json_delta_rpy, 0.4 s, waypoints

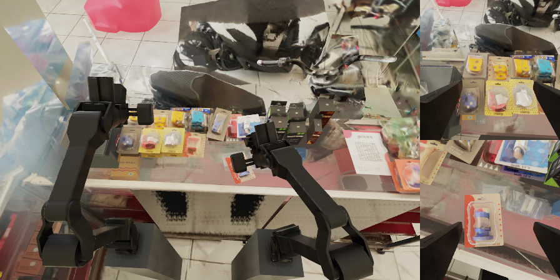R 286 -157 118, 49 16 -86, 31 -95 0, 81. L 349 256 274, 74 1 -68, 2 -100 1, 86. Camera -124 -20 852, 54 2 -84, 5 -100 1

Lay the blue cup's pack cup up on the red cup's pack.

{"right": {"position": {"x": -15.5, "y": 20.6, "z": -35.4}, "rotation": {"roll": -0.8, "pitch": 3.5, "yaw": 3.9}}, "left": {"rotation": {"roll": 0.0, "pitch": -0.1, "yaw": 0.0}}}
